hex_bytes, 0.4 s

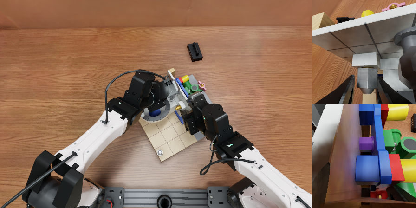R 117 755 268, -38 62 69, 87 0 48, 56. L 24 727 332, 51 65 56, 46 34 -82, 27. Camera 888, 0 93 36, 100 0 0

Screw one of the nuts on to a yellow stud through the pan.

80080080080080080076B8027EA7E87F97FF7F29AB
